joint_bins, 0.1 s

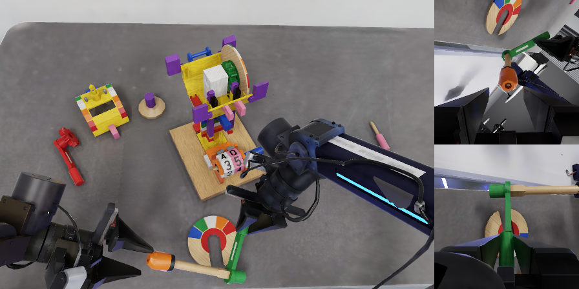R joints 32 96 64 -60 -37 30, 183 -66 92, -36 49 -80, 8 87 49, 18. L joints -18 50 33 -49 57 117, 115 111 149, -8 -86 -50, 59 -45 68, 44. Camera 8 -2 700, 51 -2 -86, 0 -100 2

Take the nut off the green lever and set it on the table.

128 128 128 128 128 128 0 126 128 127 131 127 144 124
